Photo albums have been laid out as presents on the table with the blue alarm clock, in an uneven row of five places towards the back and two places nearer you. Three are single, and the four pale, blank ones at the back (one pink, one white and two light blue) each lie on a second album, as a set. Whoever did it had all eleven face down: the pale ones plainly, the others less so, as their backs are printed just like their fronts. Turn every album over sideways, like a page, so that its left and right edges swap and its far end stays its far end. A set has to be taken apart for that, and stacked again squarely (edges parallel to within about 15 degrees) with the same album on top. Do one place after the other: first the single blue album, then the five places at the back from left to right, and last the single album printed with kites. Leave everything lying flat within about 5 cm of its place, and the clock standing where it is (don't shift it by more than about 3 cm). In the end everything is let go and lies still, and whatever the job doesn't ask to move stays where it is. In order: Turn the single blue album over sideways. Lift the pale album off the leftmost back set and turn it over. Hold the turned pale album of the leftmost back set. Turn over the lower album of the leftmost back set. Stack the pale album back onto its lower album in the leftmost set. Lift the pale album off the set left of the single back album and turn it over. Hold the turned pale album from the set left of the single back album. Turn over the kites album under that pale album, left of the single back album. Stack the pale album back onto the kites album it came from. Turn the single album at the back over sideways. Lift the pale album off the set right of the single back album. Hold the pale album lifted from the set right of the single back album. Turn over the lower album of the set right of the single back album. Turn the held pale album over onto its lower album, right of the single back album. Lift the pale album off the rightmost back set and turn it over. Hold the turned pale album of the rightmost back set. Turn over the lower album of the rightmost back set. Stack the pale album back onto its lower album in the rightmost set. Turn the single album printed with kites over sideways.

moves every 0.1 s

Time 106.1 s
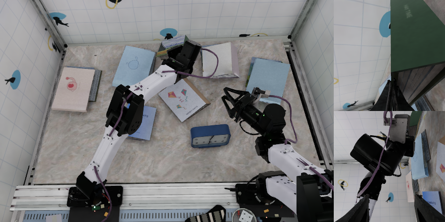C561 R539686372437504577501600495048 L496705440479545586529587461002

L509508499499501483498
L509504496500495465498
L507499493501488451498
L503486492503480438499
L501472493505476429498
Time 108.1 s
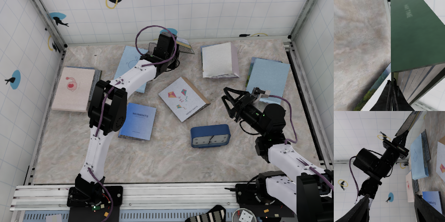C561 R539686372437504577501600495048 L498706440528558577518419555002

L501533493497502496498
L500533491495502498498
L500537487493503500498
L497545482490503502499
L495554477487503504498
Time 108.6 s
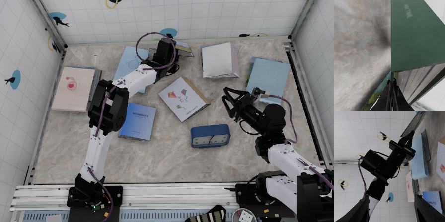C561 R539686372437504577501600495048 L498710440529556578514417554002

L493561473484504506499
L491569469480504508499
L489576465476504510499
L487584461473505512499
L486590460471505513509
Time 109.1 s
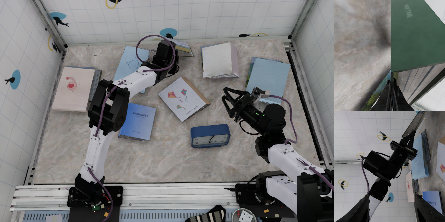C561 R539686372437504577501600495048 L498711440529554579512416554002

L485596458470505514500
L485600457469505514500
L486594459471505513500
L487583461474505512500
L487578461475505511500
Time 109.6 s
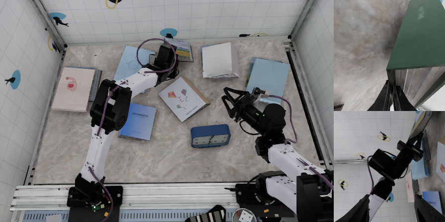C561 R539686372437504577501600495048 L497719439527560575514420559005

L483576461476503513514
L478576461476501515500
L478566459478501514500
L482539463485501509496
L486505469492501505500
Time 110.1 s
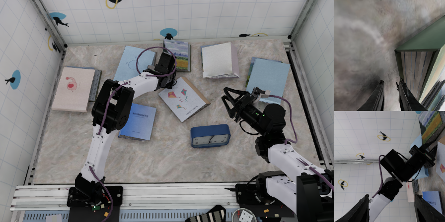C561 R539686372437504577501600496048 L492734431520574564520433571015

L488481470495501503500
L493471475497502501508
L496466481500502500508
L497481482
L497499481495502503500
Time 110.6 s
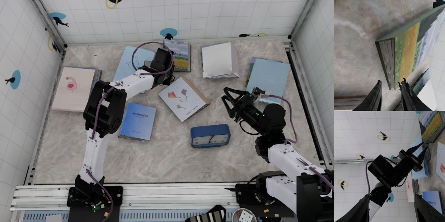C561 R539686372437504577501600496048 L491722429521570568519429568021

L497510481493502503500
L497512481493502503500
L497512482493502503500
L497512482493502503500
L497508484494502503500
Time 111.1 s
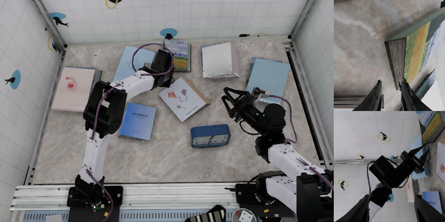C561 R539686372437504577501600496048 L490724426520573565521432571021

L499502489497502501500
L500497494
L501496498
L502498500
L502501500
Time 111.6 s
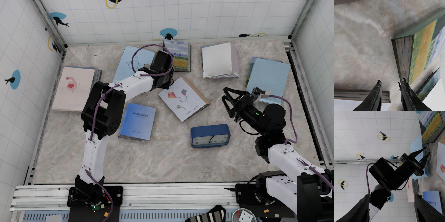C561 R539686372437504577501600496048 L490724424520575564521433571021

L502501500
L501501501
hold
hold
R517510524495518494500 L499481495506502495500
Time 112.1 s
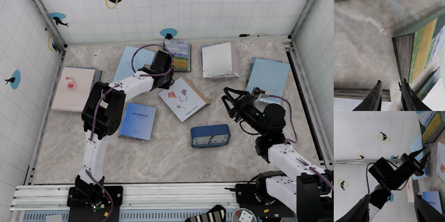C561 R539686372437504577501600496048 L490724424521575563521434572021

R535520548491537488500 L499460488512504488500
R539530562487545482506 L490446474519507485510
R537539562484546479506 L486433471527509482510
R534547556482543480507 L480438464528509483515
R531550550482540481500 L475445463528509485510
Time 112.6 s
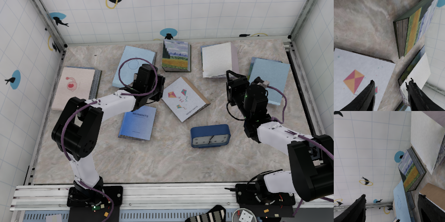C561 R546694396478523595513597480056 L483712404536561570518421559038

R519553545483532485505 L471451462526509486514
R509553541484525489500 L471453460526509486510
R503547532489516494500 L472453458525510486514
R501542525493510498500 L473455455524511486510
R503537512494506499500 L473463452519512487514
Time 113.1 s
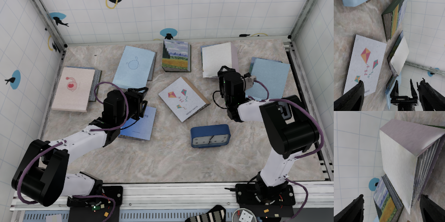C561 R547712413501538592518591462060 L468701382551538578510408538060

R502530506495504499500 L474472447515513488510
R503516502497504500500 L475474446514514488514
R502507501499503500500 L476475445514515487510
R502504499500503500500 L476477453512511489514
R502505498499503500500 L476481460510507490510
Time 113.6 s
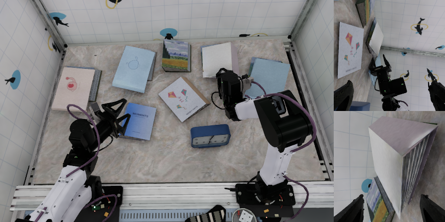C561 R547716414502541591518590460060 L453688362561509579497401514083

R502506498499503500500 L480487475506502493510
R502506498499503500500 L482494488502498494506
R502506498499503500500 L491501496498499496500
R502505498 L496505499496500497500
R501504498 L499504500496501497500
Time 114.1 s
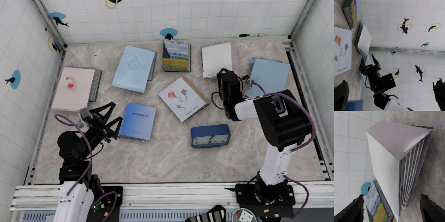C561 R548717414505541591516590459060 L448684357560500580493400506091

R500502498 L499503501497501498500
R499502499 L498503502497500498500
R498502498 L498503502498500498500
R498502498 L498503502
R499502499 L499501502
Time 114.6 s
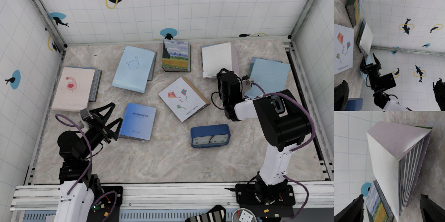C561 R548717414505541591516590459060 L448685357560501580491401508091

R500502499 L499497501
R501502499 L500495500
R501502499 L500494500
R501502499 L500495500
R500502499 L500495500
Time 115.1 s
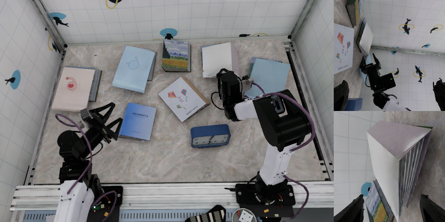C561 R548717414505541591516590459060 L447685357561501580490401509091

R501502499 L500497500
R501502499
R500502499
R500502499
R500502499
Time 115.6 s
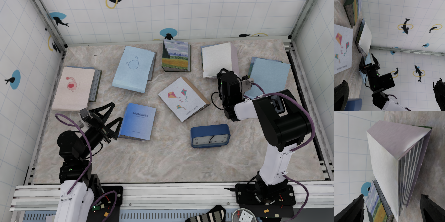C561 R548717414505541591516590459060 L447685357561501580490401508091

hold
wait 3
R499500502
R498501504500499500500
R496505509500497501500
R495507514501496502500
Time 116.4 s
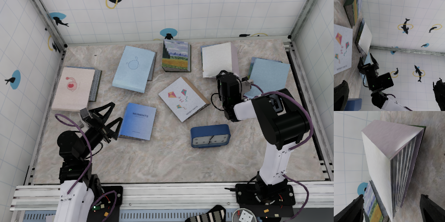C561 R548720414505542590517589457060 L447685357561501580490401508091

R492507519502495502500
R492503524503495503500
R495496527504496503500
R497493528504497502500
R498494528503498501500
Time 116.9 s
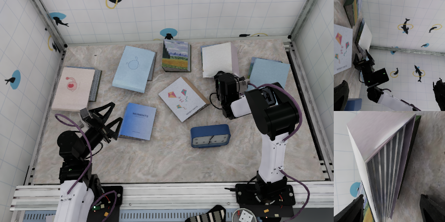C561 R547727418502545589517588455060 L447685357561501580490401508091

R499496528503498501500
R499495522502498500500
R500494515502498500500
R500489511503497500493
R500486509504497500493
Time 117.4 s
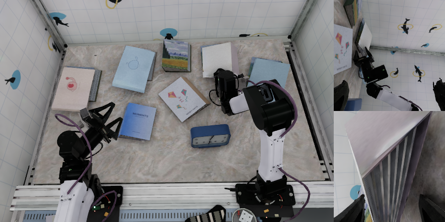C561 R546729423502544590516588456057 L447685357561501580490401508091

R504479509508500499479
R509472508512503498483
R509468506514503498482
R510466504516503498490
R509464504515503497473
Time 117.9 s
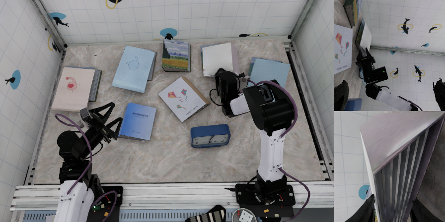C561 R547725424502537593515592464036 L447685357561500580490401508091

R509463505514503496474
R507457506512503497466
R507450506511502498466
R506451506510502498466
R506454506510502498490
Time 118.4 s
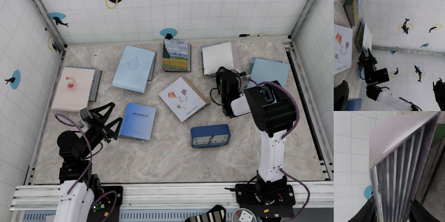C561 R547721424503533595517593468033 L447685357561500580490401508091

R506461505509502498468
R506466505508502499469
R506466505508502499469
R506466505508502499490
R505468505508502499490
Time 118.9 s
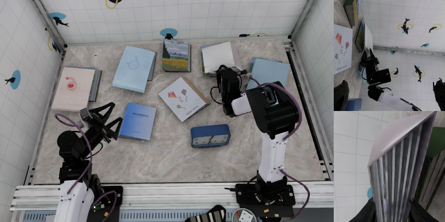C561 R548718424503531595518593469031 L447685357561500580490401508091

R504474505507502500490
R502484504505501500471
R501490504503501501471
R500492504503500501471
R499492504503500501490
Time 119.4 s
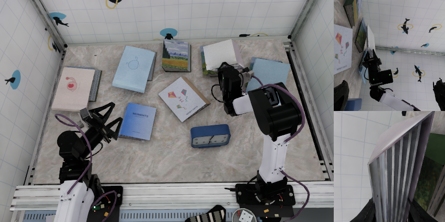C561 R549714424505528596519594472030 L447685357561500580490401508091

R498492504503500501490
R498493504
R498493503
R499495502
R499498501
hold
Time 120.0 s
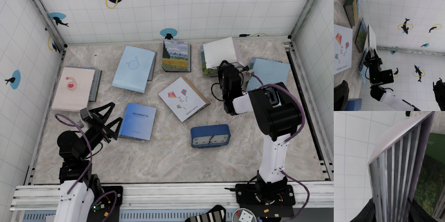C561 R549712425505526597518595474030 L447685357561500580491401508091

hold
hold
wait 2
R499502500
R483495488497486496490 L500499500
R466487477496472492490 L499499500
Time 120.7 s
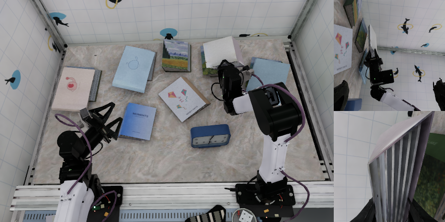C561 R549711425505525597519595475030 L447685357561500580491401508091

R450481464496467495490 L495491505504496500500
R440484455495466499490 L492483509509492500500
R434495450491468502490 L495478515511491499500
R429507446488468503490 L500475521512491499500
R429512444485468503490 L510479528509494498500
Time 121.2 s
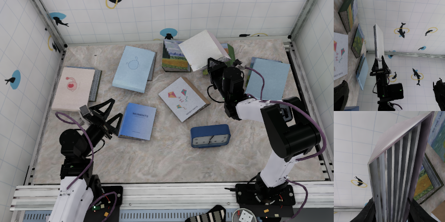C561 R529693412470519594525596488030 L448683361557498582490401504091

R433511444485469504490 L514478533509494497500
R436508445485470505490 L517477534509495497500
R437507445484471506490 L517476532510496497500
R438505445484471505490 L515476530510496497500
R439502447484472505490 L514476528509496497500
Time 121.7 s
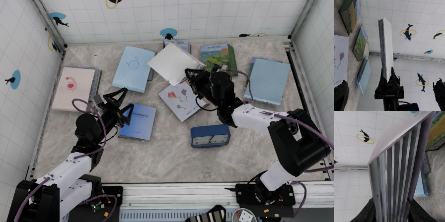C561 R505688395441523577522597489030 L457686373557502582491401508091

R447497456487477505490 L515478527508497497500
R454490464489482505490 L516481527507497497500
R467490474492487504490 L517486528506498498500
R476492480493490504490 L518488528505498498500
R486498485494492502490 L521494525502501499500
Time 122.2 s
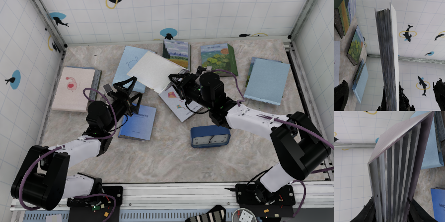C561 R492683386429523567519597487030 L464685383557501582491401508091

R490503487494493501490 L525501522499504500500
R492505488494494501490 L519502515499503500500
R492504488494494501490 L513501509
R492504488494494501490 L507500504501501499495
R492504488494494500490 L505499503501501499495
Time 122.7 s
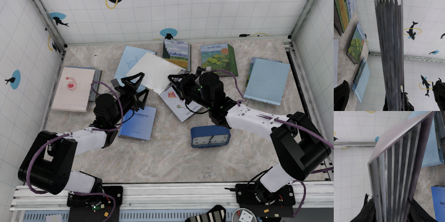C561 R492684386428524565519597485030 L470687388560504580492401511088

R493503489495494500490 L504498503501500499477
R494501492497496500490 L504496502502500499480
R497499496 L504495502502500499490
L503496503
L502496503
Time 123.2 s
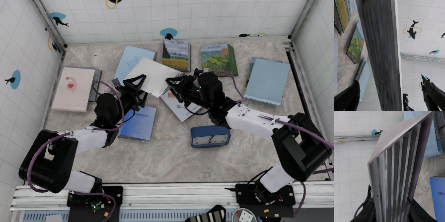C561 R490684383425526561520596482030 L471686388561503579492401510067

L500497502
L500497501
L500498501
hold
hold
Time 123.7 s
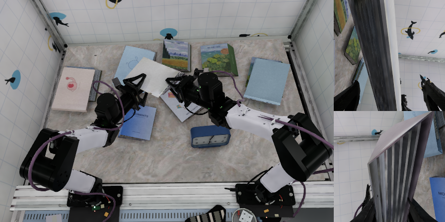C561 R490684383425526561520596482030 L471686389560502580491401509067

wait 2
L500500500
L500500500501500500500
L500502499501500500492
L500504499501500500492
L500507499500500500478
L500510498499500500482
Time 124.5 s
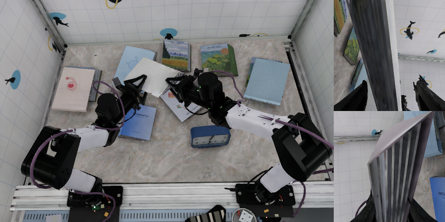C561 R490684383425526561520596482030 L471686389560501580491401507047

L500510497498500500474
L500509497498500501482
L499508496498500501466
R500502500 L499508496498500501474
R500502499 L498508496498500501475
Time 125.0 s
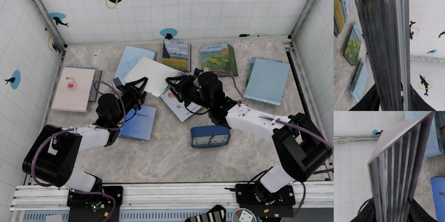C561 R490683383425526561519597483030 L471686390560500580491401507025

L498508496498500501475
R501502499500499500514 L499508496498500501475
R501502498500499500512 L499508497
R507502494499499500530 L499508497
R512503488498499499520 L499504499
R524502483499501499514 L499502499
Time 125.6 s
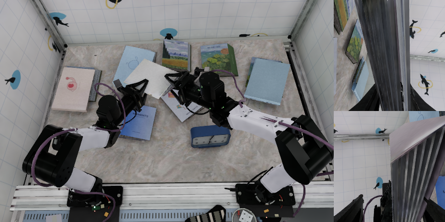C561 R491680381424523561518597485061 L472688388561501579490401509025

R535504479498503498500 L498502501
R549504497502513500500 L497503502
R558506517505522501500 L497503502
R561536535500528498492 L498494503
R562560545495532496492 L499487503504500497490
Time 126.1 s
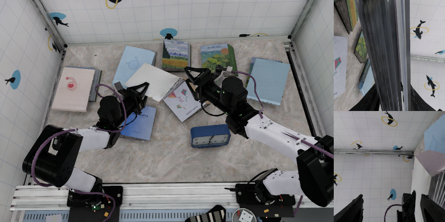C561 R508671383435508575508600496059 L472692388561507579494401513025

R563573548490533494489 L499486503504500497490
R562581548487533493493 L500487502504500497490
R562584546483533491490 L501487501504501497490
R563585543480534490493 L502487501504501497490
R562591540475533488491 L502488501504501497490
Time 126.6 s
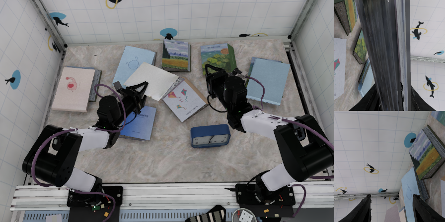C561 R528690402468519593511598484043 L471691388560505580494401512025

R561591539471533488494 L502489501503501497490
R551583539472528491491 L502492501
R543582536472523493494 L501495501
R532580527477517495494 L501497501
R524578520481512497500
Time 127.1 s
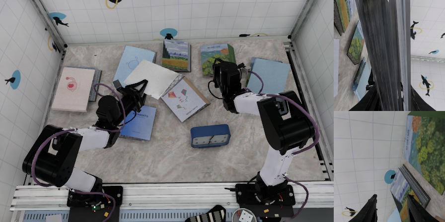C561 R540705421493533594509594468031 L471688388560502580491401509025

R519576506482508496500
R516569500483506496500
R515553496486506497500
R514543496488505497500
R514540494489505497500
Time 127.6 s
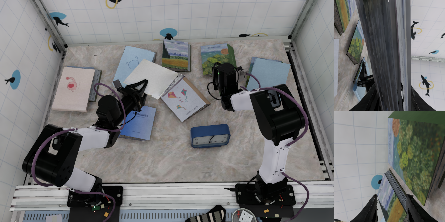C561 R541713423495539592509592462030 L471688389560502580491401509025

R514541493488505497500
R514542493488505497500
R514542493488505497500
R513538493489505497500
R510528492491503497500
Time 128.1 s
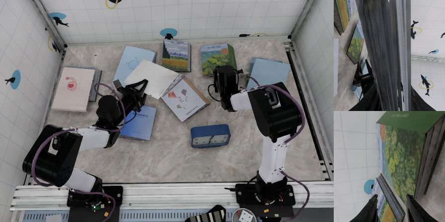C561 R543720423498544590508590457030 L471688388560502580491401509025

R506517493494502498500
R503511494496501498500
R502509495497500499500
R501507496
R500506496
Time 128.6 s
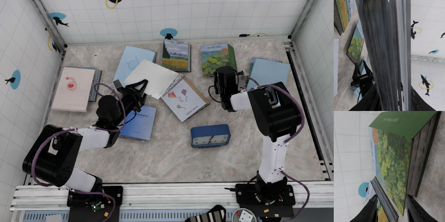C561 R544722422500546589509588454030 L471688388560502580491401509025

R500506497
R500504497
R500502499
hold
hold
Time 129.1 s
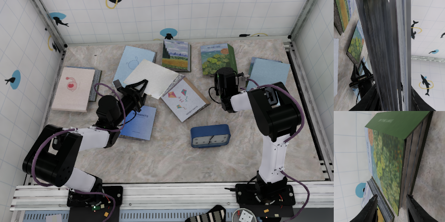C561 R545724421500548588509587452030 L471688388560502580491401509025

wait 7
R497500502
R497501504500498501500
R496505509500497501500
R495507514500496502500
R494505519502496502500
R492498523504496503500
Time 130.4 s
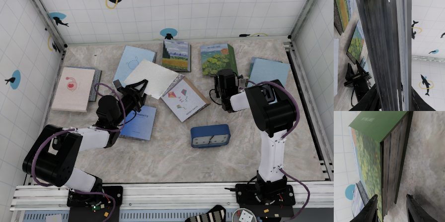C561 R545731422499553585510585448030 L471688388560502580491401509025

R492493524505497502500
R493490525505497502500
R494491522505498501500
R496493520504498500500
R496491514504499500500
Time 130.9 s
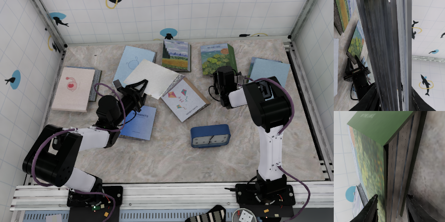C561 R544732428497551586509586449030 L471688388560502580491401509025

R496489511505499500500
R501483509507501499481
R505477510510504499481
R505468509517504499479
R505462507523504499488
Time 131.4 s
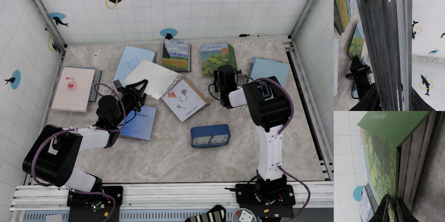C561 R544729430497545589507589456007 L471688388560502580491401509025

R505460506524503498493
R505461506523504497495
R504462507517504497500
R504463505511503497500
R504469504508503498500
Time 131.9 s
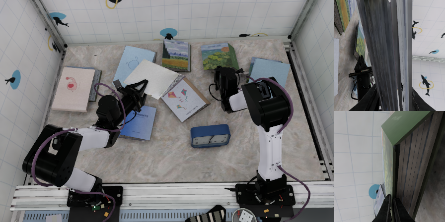C561 R545723430497532595508595469003 L471688388560502580491401509025

R503471503508503498500
R503471503508503498498
R503471503508503498498
R504471503508503498498
R503471503507503498498
R503472503507503498498
R502476503506503499498
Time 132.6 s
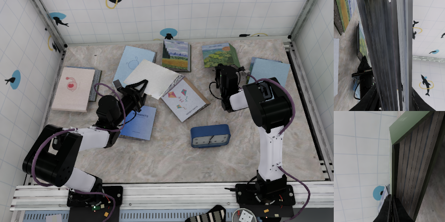C561 R546719431499529596509595472002 L471688388560502580491401509025

R501486502504502499499
R498492502
R497493502
R497493502503499502499
R497493502502498502499
R497493502502499502499
R497493502502499502499
R497493502502499502499
R497493502502499501499
R497494502
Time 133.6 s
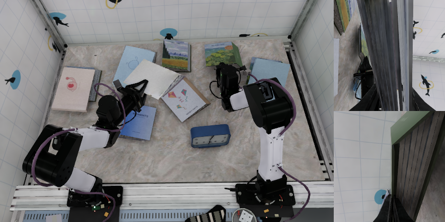C561 R547718431502528596510596472002 L471688388560502580491401509025

R497494502
R497495502
R497496502
R497496502
R497496502
R497496502
R498496502
R498497501
R499498501
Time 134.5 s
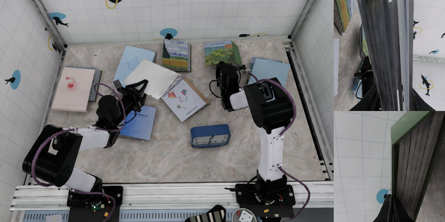C561 R547717432502526596510596474002 L471688388560502580491401509025

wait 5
R499494501503497494499
R497488502505494487499
R497482502508490468499
R498477502510486451499
R502478501510486435499
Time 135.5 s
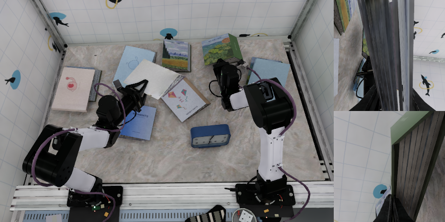C561 R545713432498521598531593481002 L471688388560502580491401509025

R505480500509487426499
R511493498504489420499
R515506497499490417499
R517512495496492415499
R517516494493493414499
